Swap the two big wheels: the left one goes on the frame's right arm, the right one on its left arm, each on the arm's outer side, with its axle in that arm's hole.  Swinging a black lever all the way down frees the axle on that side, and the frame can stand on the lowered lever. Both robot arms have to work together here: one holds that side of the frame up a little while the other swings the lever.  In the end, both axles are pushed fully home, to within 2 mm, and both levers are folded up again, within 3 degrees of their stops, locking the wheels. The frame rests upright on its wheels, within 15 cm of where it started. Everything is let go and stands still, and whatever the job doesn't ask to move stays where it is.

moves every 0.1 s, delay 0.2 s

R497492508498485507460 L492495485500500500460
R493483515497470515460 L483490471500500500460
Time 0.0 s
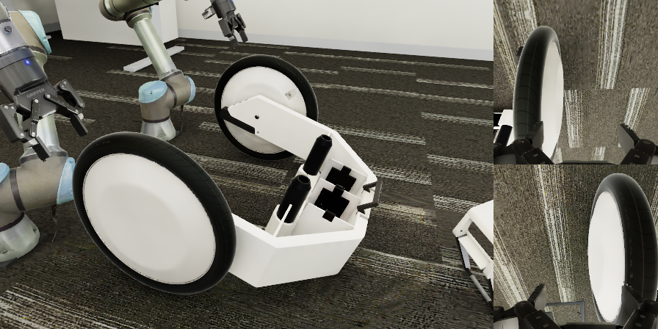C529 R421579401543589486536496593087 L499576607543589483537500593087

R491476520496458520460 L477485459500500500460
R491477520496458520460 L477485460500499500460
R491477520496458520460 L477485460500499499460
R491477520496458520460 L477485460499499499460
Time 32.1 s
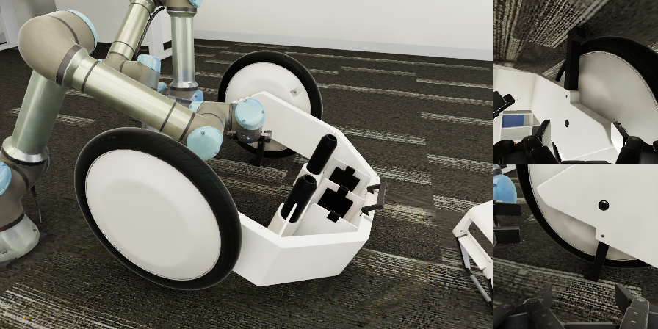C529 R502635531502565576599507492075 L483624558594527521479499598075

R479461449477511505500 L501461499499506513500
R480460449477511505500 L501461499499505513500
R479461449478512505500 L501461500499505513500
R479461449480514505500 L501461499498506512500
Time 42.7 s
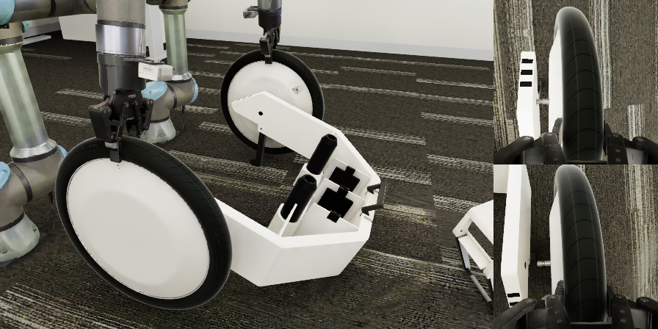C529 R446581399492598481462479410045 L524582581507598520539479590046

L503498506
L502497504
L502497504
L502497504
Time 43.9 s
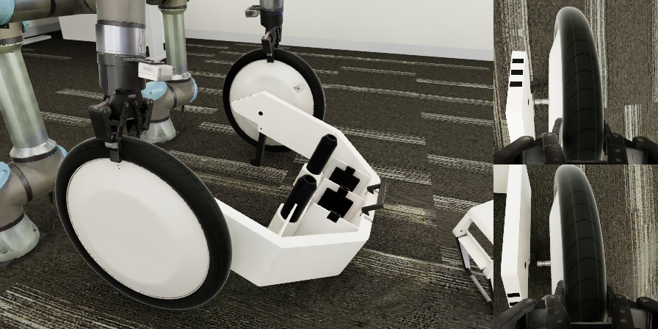C529 R446581399492598481462479410045 L525582585507598520538479590046

L502497504
L502497503
L502497503
L502497503
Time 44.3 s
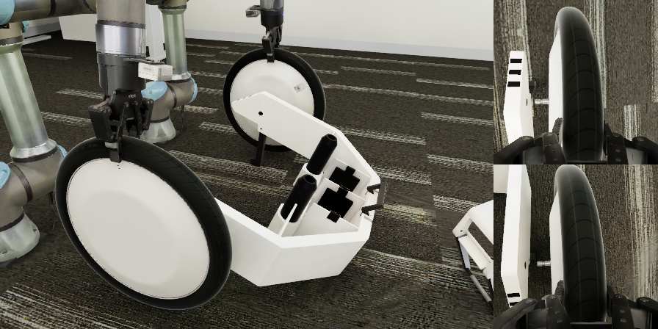C529 R446581399492598481462479410045 L526582586507598520538479590046

L502497504
L502497504
L501497502
L501498501
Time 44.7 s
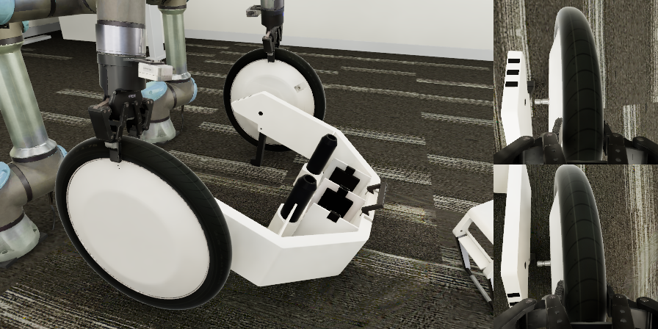C529 R446581399492598481462479410045 L526582587507598520539479590046

L501498501
L501498501
L501498501
hold
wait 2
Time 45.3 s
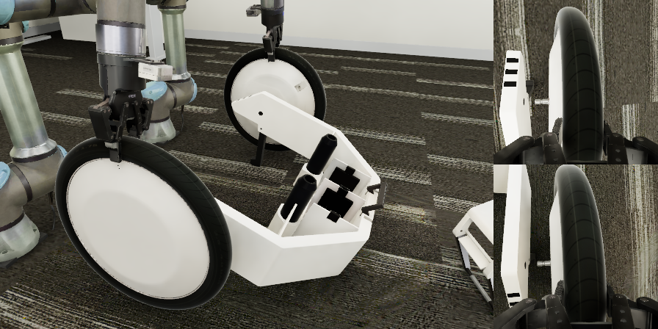C529 R446581399492598481462479410045 L526581587508598519538479590046

R498500501500501501490 L497497501
R495500502500503501490 L495494502
R490499503500505501490 L488488504
R486499505500507500490 L485484505
R480498506501510500490 L477477508
R476498508501512500490 L474473510
R472497509501514500490 L467467512
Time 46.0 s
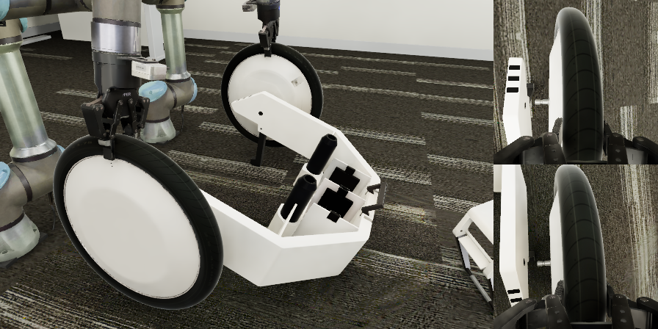C529 R442581400490598481456479413045 L522577589508598519538479590046

R469498511501515500490 L465463513
R464497512501518501490 L459458515
R461497513501519501490 L456455516
R462497516501520501490 L453453516501500501490
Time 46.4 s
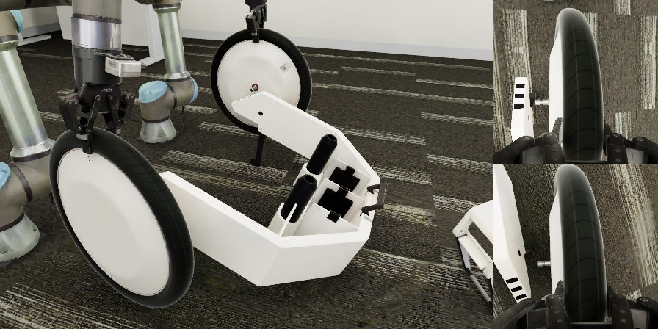C529 R432579403488598484441480422045 L511564593508598519538479590046

R466497518501520500490 L454453516
R471497522501520500490 L454453517
R473497523501520500490 L454453517
R477498527501520500490 L452453511
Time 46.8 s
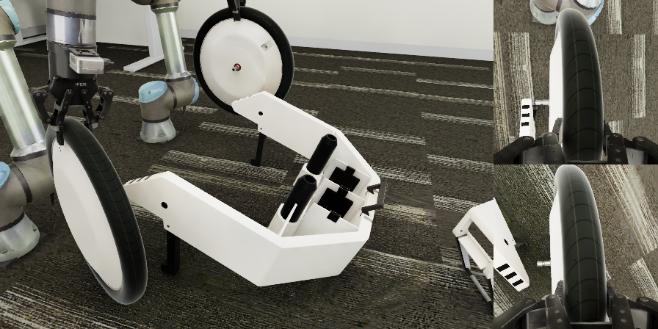C529 R419578409484598489423480439045 L494547600508598520538478590046

R479499529501520500490 L451455505
R485500534500520501490 L451461487
R488500538501520501490 L452467474500499501490
R494500542501520501490 L458480454
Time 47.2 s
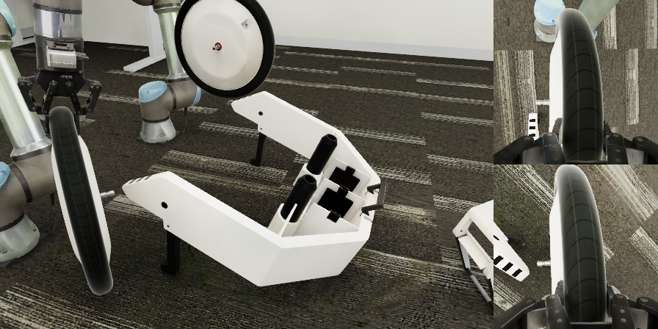C529 R411576418482598494410481460045 L477530603508598520538478590046

R495500542501520500490 L464489446
R498501544500519500490 L474502437
R499500545500519500490 L480508436
R502501547501519501490 L498523439
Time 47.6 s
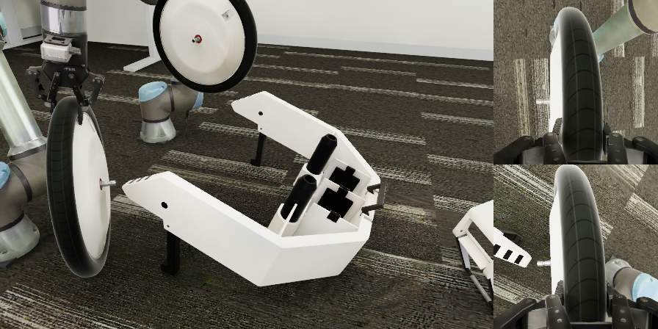C529 R408576433480598499403481484045 L462523588507598520538479590045

R504501546501518501490 L511532444499500501490
R506501546500517500490 L529542458
R506502546500516500490 L537545468498500501490
R507502546500516500490 L544548480
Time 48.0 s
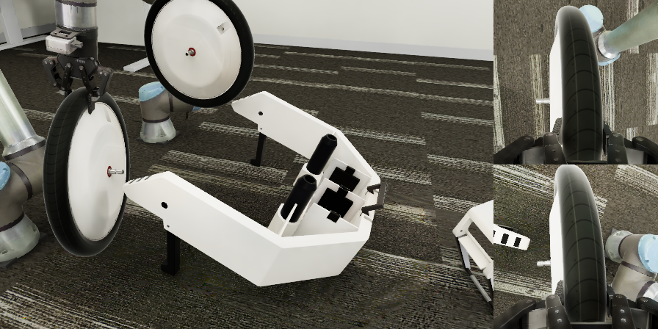C529 R409576449481598504402480507045 L462530567507598519538480590045

R508502546501515500490 L546549482498500501490
R510503545500513500490 L547549484
R511504545500511501490 L547549483498500502490
R513504544500509501490 L547549483
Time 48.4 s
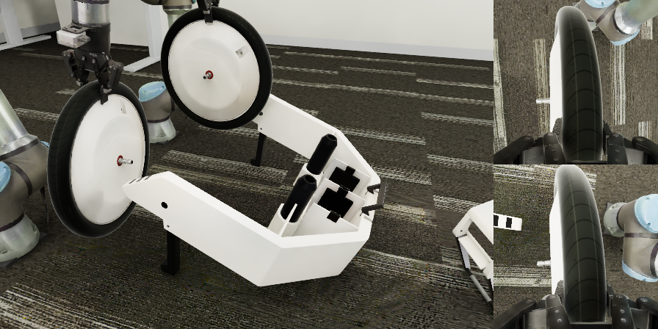C529 R411576465482598507405481526045 L478547558506598516538483591045

R514504545501507501490 L547549484
R516505544501505500490 L547549484499500501490
R517506544500503500490 L547549484
R515509538 L538543489498500502490
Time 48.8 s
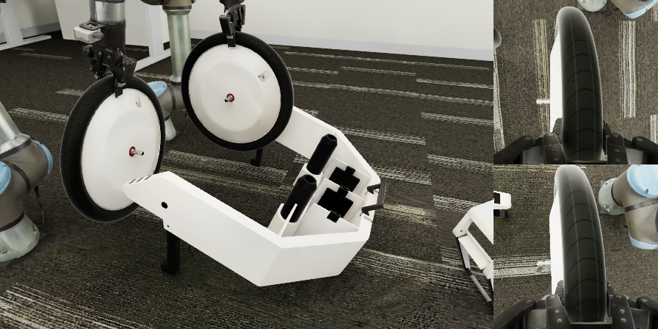C529 R416577481483598509409480536045 L495564552505599514538485591045

R514511534500501500490 L528537494498500502490
R510513525 L516527502497500502490
R508513520 L511522504
R503513511 L507518506498500501490
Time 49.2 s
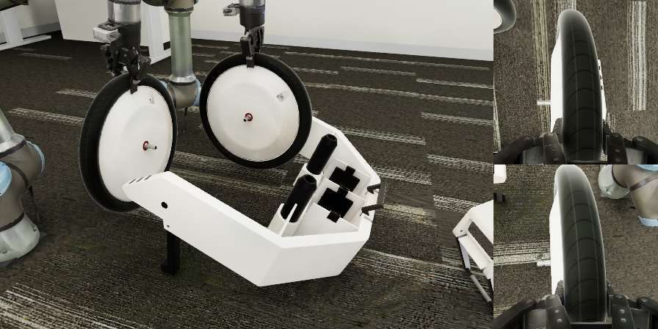C529 R421580494484598510410481538045 L508578549504599511538488592045

R501514506 L507516505498500501490
R500510502 L504511503
R500505501 L502505501
hold
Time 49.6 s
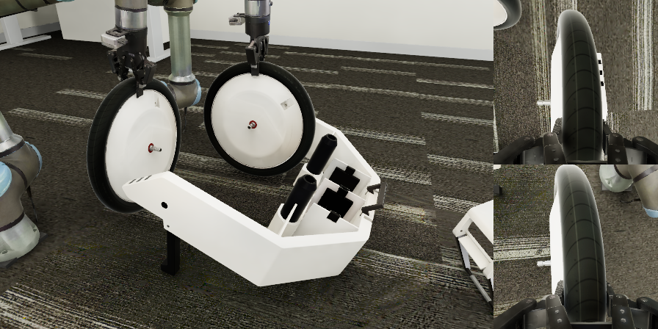C529 R423584498484598510410481539045 L511585551503600509538491592045

hold
R499502501 L499501500500500501540
R499502501 L499501500500500500540
R500503501 L500501500500500500540
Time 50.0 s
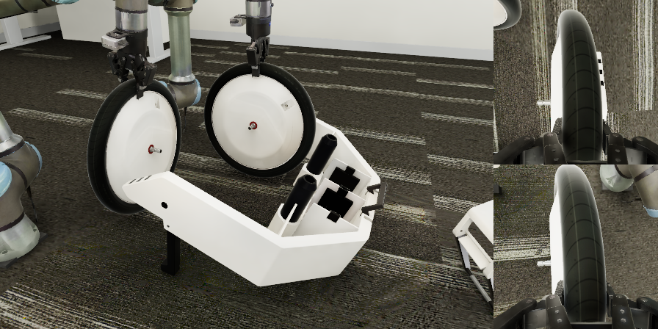C529 R423585498484598510410481539045 L512585551502600508539491592045

R500502500 L500501500500500500536
R500502500 L499476498500499501523
L497451496500499501511
L481447492497489505500
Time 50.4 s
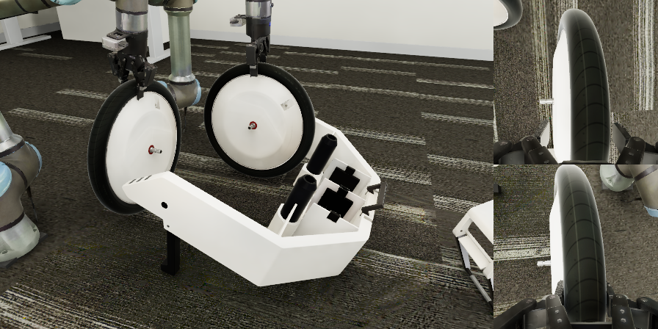C529 R423586498483598510410481539045 L511585551502600508539492592082

L463463490495479509500
L449487488493470513500
L446497489492468514500
L444509490492467515500
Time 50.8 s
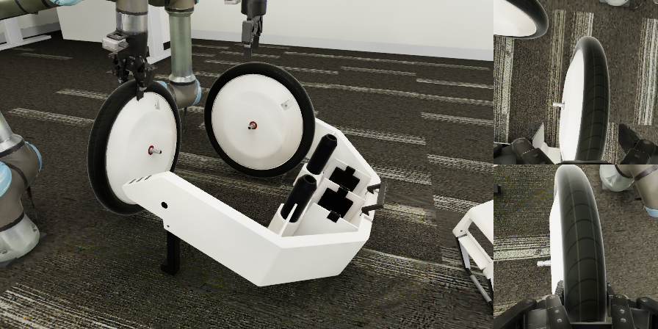C529 R423586498483598510410481539045 L503569548493600504523498597087

L444508490492466515500
L444508489492467514500
L445508489492467514500
L445508489492467514500
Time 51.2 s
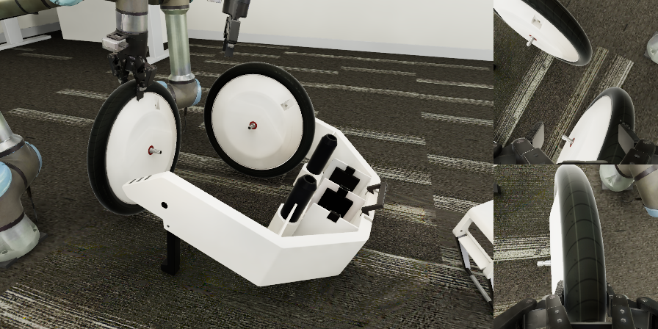C529 R423586498483598510410481539045 L483571544477596488480508598087

L445508489492467515500
L445507489492467515500
L445508489492467515500
L445509488492466515500
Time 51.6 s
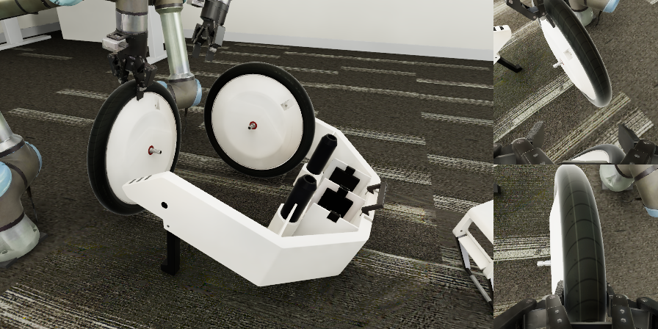C529 R423586498483598510410481539045 L463574540470589466441510580087

L444512487492467515500
L453524478494475511500
L463537471496484507500
L481529477499493502500
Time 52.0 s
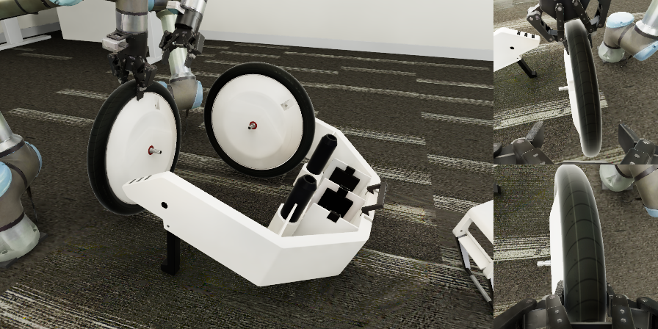C529 R423586498483598510410481539045 L444578535472579445412502548087

L492513491
hold
hold
hold
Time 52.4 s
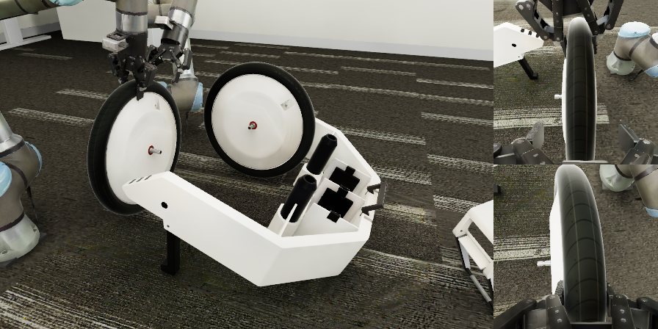C529 R423586498483598510410481539045 L437586529475577441408500539087

L496511493500500501482
L493522485500500501482
R500501500 L490530479500500501483
L491530478
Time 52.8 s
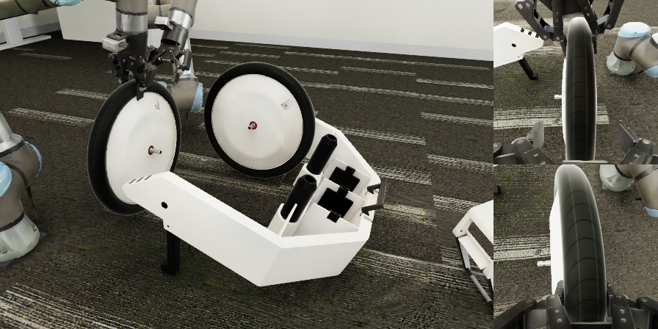C529 R423586498483598510410481539045 L436588527475577441408500539079

L494519486
L497510494
hold
hold
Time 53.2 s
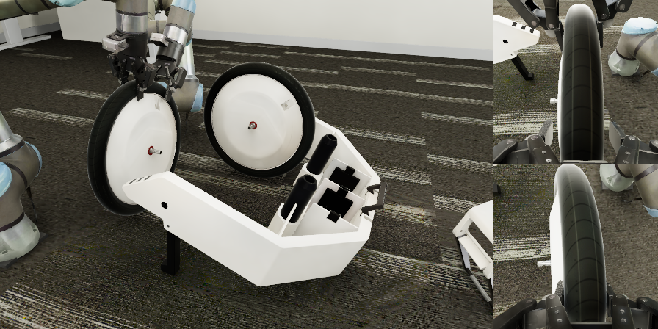C529 R423586498483598510410481539045 L433596521474577441408499539069

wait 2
L500500500500500500460
L500500500500500500460
L500500500500500500460
L500500500500500500460
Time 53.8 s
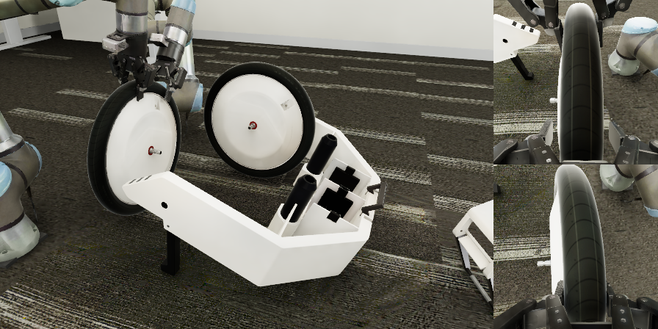C529 R423586498483598510410481539045 L433597521474577441408499539061

L500500500500500500460
L500500500500500500460
L500500500500500500460
hold
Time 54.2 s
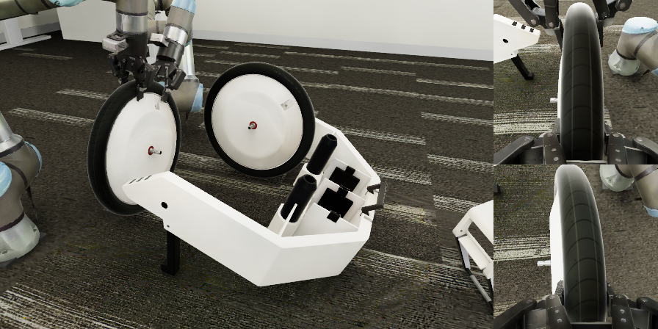C529 R423586498483598510410481539045 L433597521475577441408499539045

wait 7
R500500500500501500540
R500500500500501500540
R500500500500501500540
R500501500500500501536
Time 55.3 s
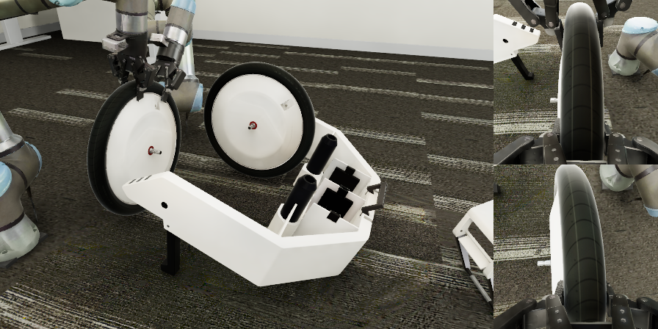C529 R423586498483598510410481539048 L433597521475577441408499539045

R500501500500500501522
R500501500500500501509
hold
hold
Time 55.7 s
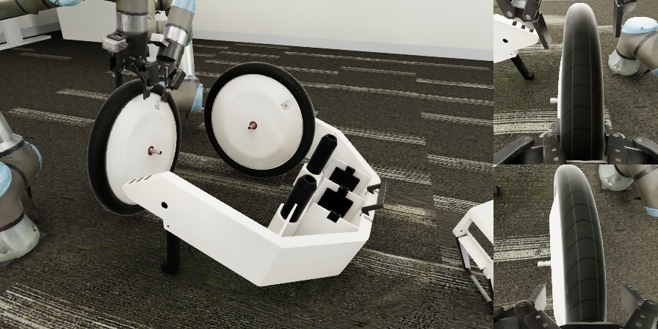C529 R423586498483598510410480539087 L433597521475577441408499539045

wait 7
R504475498
R508450495
R510433487497507496500 L501498501502500499490
R506437481495513494500 L501496503504501498490
R500453473491524489500 L503491506509501496490
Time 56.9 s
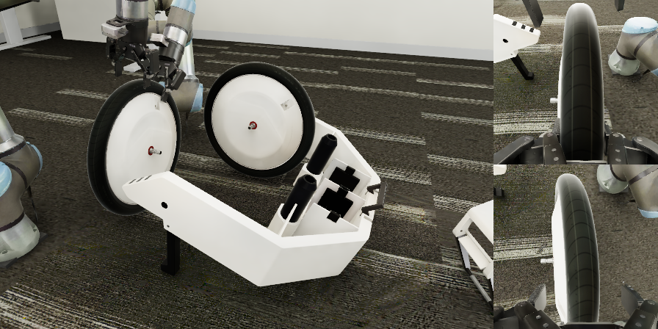C529 R425575497483598510410481540087 L433597521475577441408499539045

R494466470489530486500 L503488508512501494490
R495487481491523489500 L505485510517500492490
R499495494496511494500 L505486511519500491490
R504504508500503497500 L505485510524500490490
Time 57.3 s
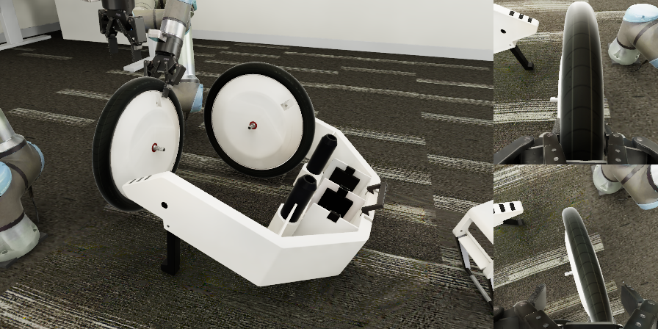C529 R425559488498600502424497565087 L434594523479585451408499540045

R505505510501505496500 L504486509526500489490
R507507516501507494500 L503487507529500488490
R509508518500508493500 L503487507529500487490
R511510522500509491500 L504483520519501491490
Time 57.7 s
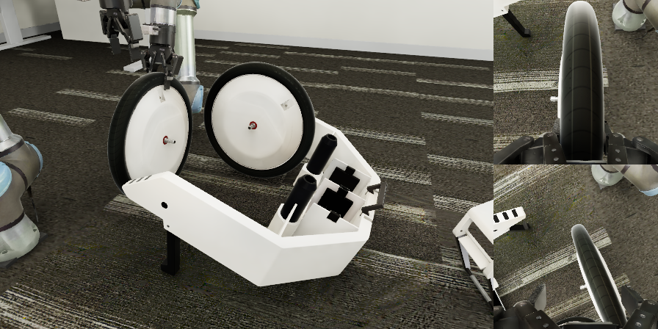C529 R426560490503600500431502572087 L436589527490597479408499539045

R512511524500510490500 L505479533508501496490
R514513527501512488500 L506477544
R515514530501513487500 L505476543
R516515531501513487500 L506475543500501500490
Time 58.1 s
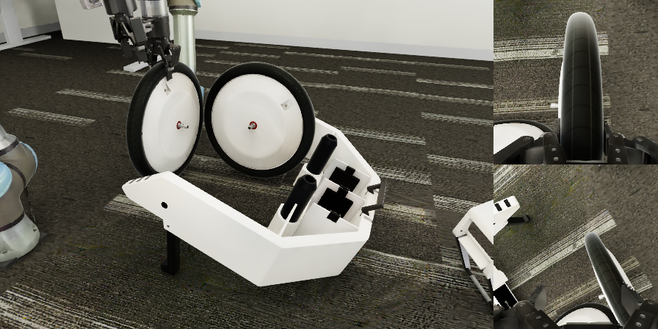C529 R430564497515599500440509580087 L437583535500600501408500540046

R516514531501513487500 L506475544
R516515530501513487500 L509477545499503500490
R516515530501514487500 L510478546499504500490
R516515531501514488500 L515481548499507500490
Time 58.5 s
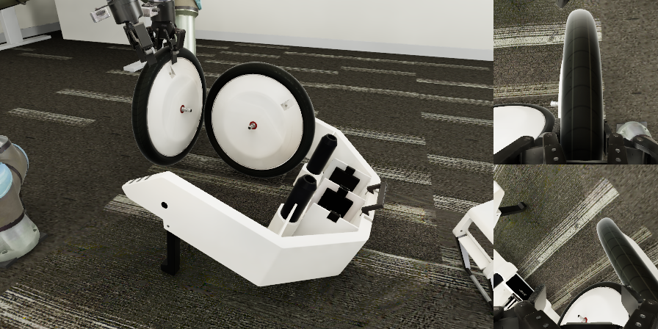C529 R436569508530595497457516589087 L440574551500600501409500541046

R516515531501514488500 L517483549500508500490
R516515531501513487500 L523488550500511500490
R516515531501513487500 L526490550500514500490
R516515531501513487500 L531495550500517500490
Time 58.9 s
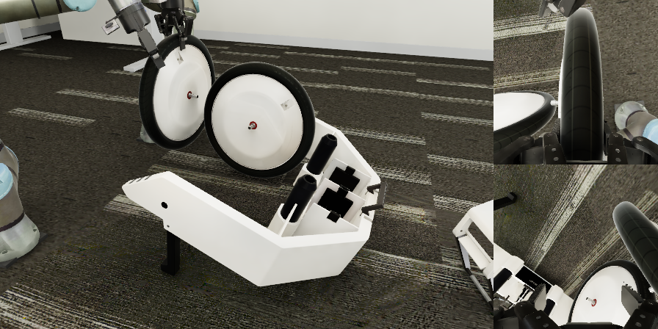C529 R442574519544589492476521595087 L445568569500600500413500549046

R516515531501514488500 L534498550500519500490
R515515530501514487500 L538503548500521500490
R516515531501514487500 L540506548500523500490
R516514531501513487500 L545508542499525500490
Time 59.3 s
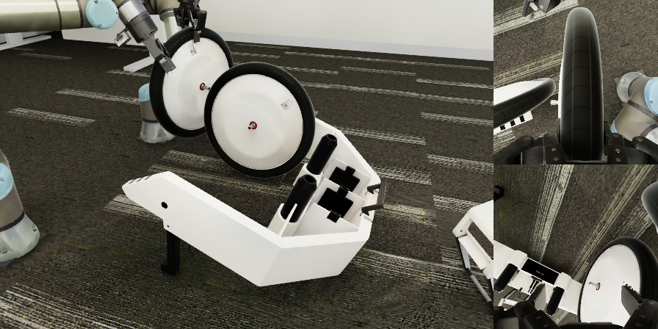C529 R448580530556581484496522597087 L456566587500600501425500566046

R516515531500513488500 L548509539499527500490
R516513530501513487500 L554511528499528500490
R516514531501513487500 L556512522499529500490
R516513531501512488500 L559513507499529500490
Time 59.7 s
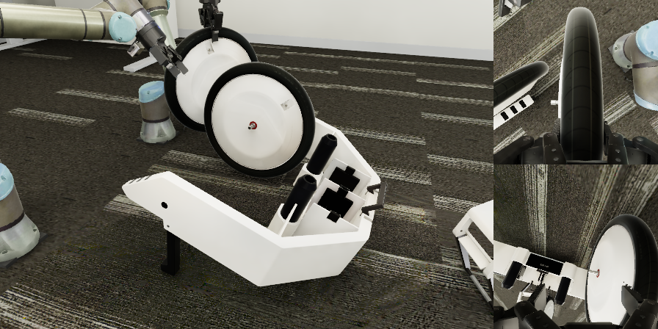C529 R454585541565572474516520597087 L473569602500600500450500587046

R517513531501511490500 L559514500498530500490
R518512530501509492500 L560515486498529500490
R520512529501508493500 L560515480498529500490
R521511529500505495500 L560515472498528500490
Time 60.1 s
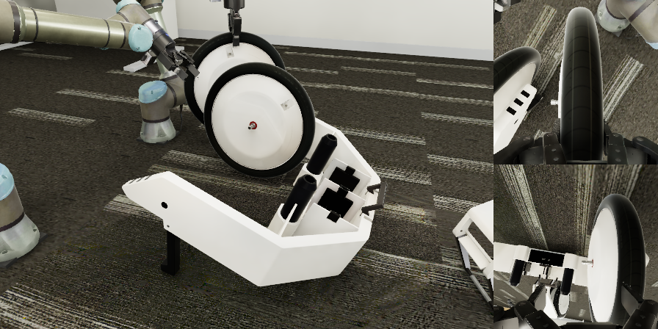C529 R461590552570563465533516593087 L494574605499600498485501599046

R523510528500503497500 L559516471497528500490
R523510528 L559516469497527500490
R524509528 L558515469497527500490
R515506518 L537509480498517499490
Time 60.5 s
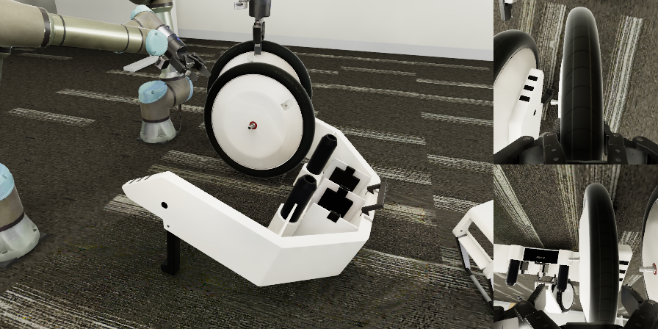C529 R469594562571559461540513591087 L515580595498600496521504598046

R506502508 L516504491499508500490
hold
hold
hold
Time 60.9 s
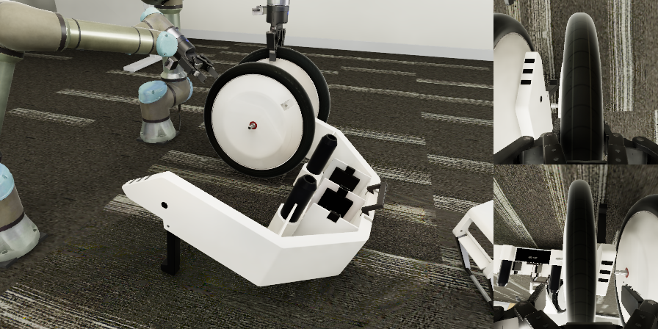C529 R474596568571559461540513591087 L527583589497600494539506592046

hold
hold
hold
hold
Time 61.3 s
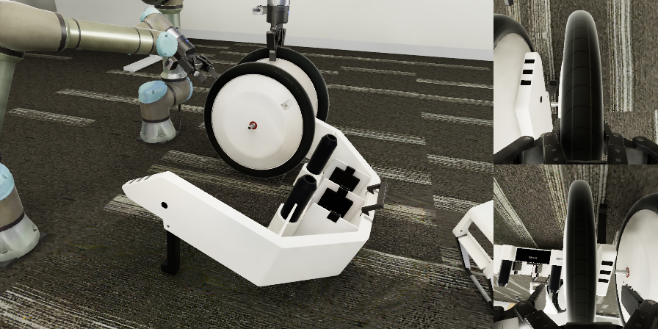C529 R474596568571559461540513591087 L527583589497600495539506592046

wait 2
R510508494500500499482
R520516488501500499482
R528523483501500499483
R528525483
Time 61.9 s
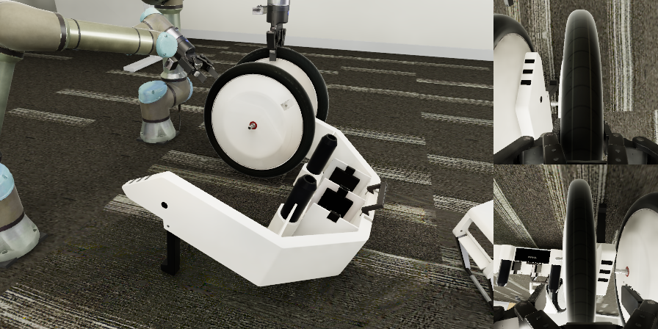C529 R475597567571558461540512591079 L527583589497600494539506592046

R518518489
R509510495
R501503500
R501503500
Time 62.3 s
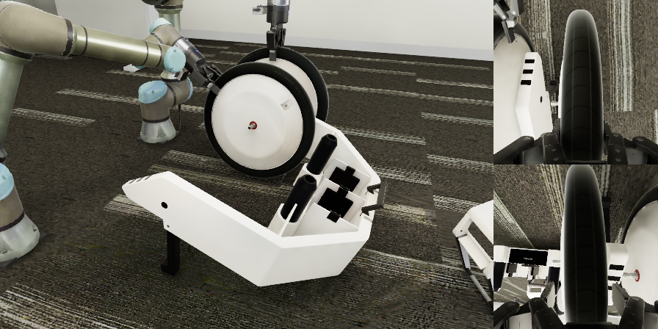C529 R483604562572558462540511591069 L527583589497600494539506592046

R501502500
R501502500
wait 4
R500500500501500500460
R500500500501500500460
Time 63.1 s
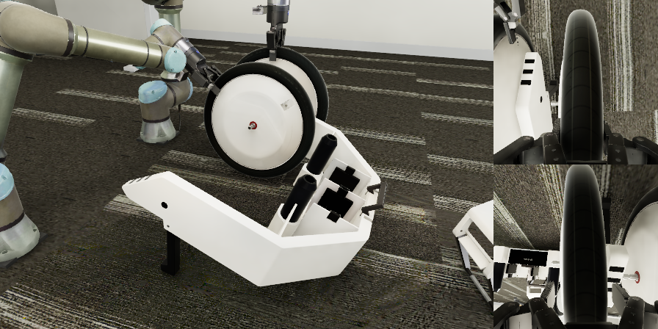C529 R483604562571558461540511591069 L527583589497600494539506592046

R500500500501500500460
R500499500500500500460
R500499500500500500460
R500499500500500500460
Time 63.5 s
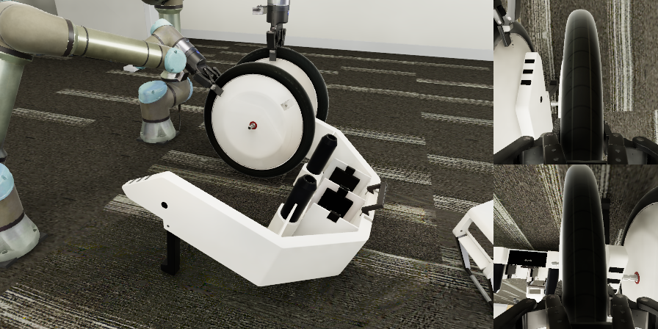C529 R483605562571559462540511591045 L527583589497600494539506592046

R500499500500500500460
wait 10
R496497496500500501490
R492495493500499502490
R482490483505500507490
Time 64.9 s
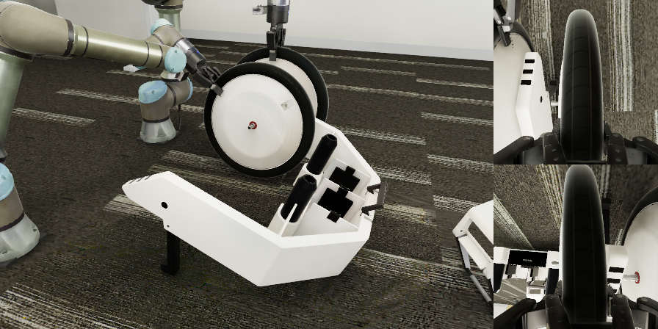C529 R483604562571559462540511591045 L527583589497600494539506592046

R476487477510501511490
R469481467515499517490
R466479463516495519490
R466478457515491525490
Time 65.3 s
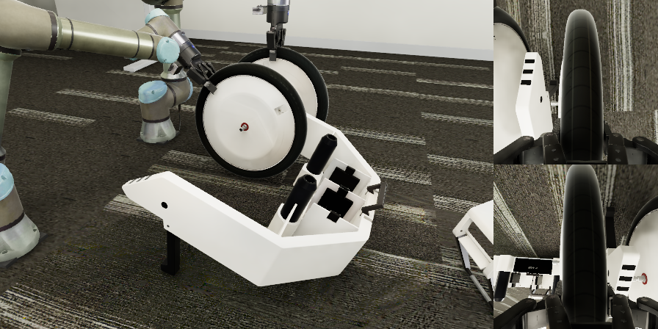C529 R477600556565568467539508592045 L527583589497600494539506592046

R468478456514488528490
R473481454510484532490
R476483454509480532490
R483489455505477533490
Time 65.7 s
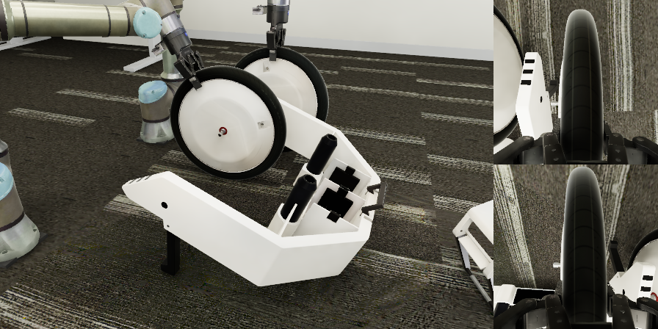C529 R465592540542590488527501596045 L527583589497600494539506592046

R486493456503474534490
R481493457500472522490
R473493458499470510490
R465492458500469500490
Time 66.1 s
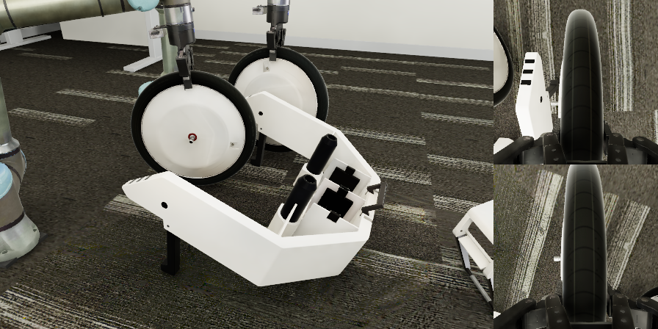C529 R458587524504600500497500600045 L527583589497600494539506592046

R466490458500469499490
R465491458501469500490
R465491458500469501490
R465491457500469501490
